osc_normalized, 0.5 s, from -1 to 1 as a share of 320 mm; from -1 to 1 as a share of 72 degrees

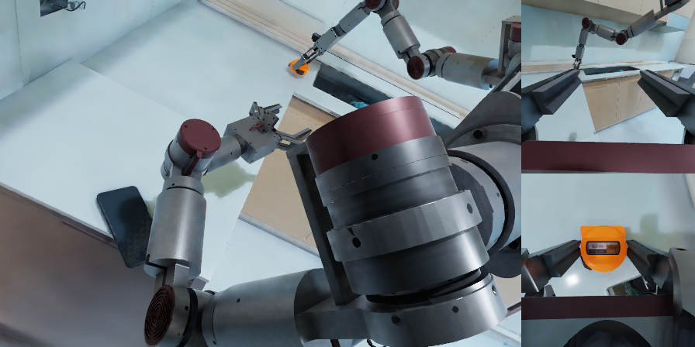R 606 -543 15, 37 2 -93, 9 -100 1, 66. L 318 -28 156, 0 -100 -2, -100 0 2, 81. Camera 42 669 621, 28 -69 -66, -70 -62 35

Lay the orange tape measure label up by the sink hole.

[-0.001, 0.000, -0.013, 0.000, 0.000, 0.000, 0.42, 0.000, 0.000, 0.000, 0.000, 0.000, 0.000, -1.00]
